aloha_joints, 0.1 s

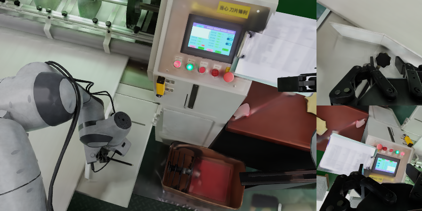R joints -5 -62 -8 -160 -4 126 -10, 349 -302 649, 47 -1 -88, -1 100 -1, 88. L joints 8 60 -8 -122 84 146 -4, 369 277 20, -11 45 -89, 97 23 -1, 50. Camera 110 16 1098, 41 -2 -91, -5 -100 0
[0.145, 1.041, -0.144, -2.133, 1.458, 2.547, -0.076, 0.57, -0.079, -1.085, -0.132, -2.787, -0.071, 2.198, -0.171, 1.00]

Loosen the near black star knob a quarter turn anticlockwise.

[0.133, 1.039, -0.136, -2.142, 1.495, 2.553, -0.084, 0.57, -0.079, -1.085, -0.132, -2.787, -0.071, 2.198, -0.171, 1.00]
